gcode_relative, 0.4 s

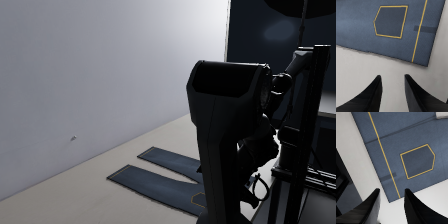R 102 -118 105, 18 0 -98, 93 -31 17, 30. L 104 118 94, 48 -15 -87, -87 -23 -44, 28. Camera -127 648 513, 56 -77 -30, -81 -59 0

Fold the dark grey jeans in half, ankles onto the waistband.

T1 G91 G1 X35.1 Y24.5 Z6.4 A3.4 B1.7 C-8.6 S31.0
T2 G91 G1 X1.1 Y5.2 Z-5.5 A-0.2 B3.8 C8.7 S28.8
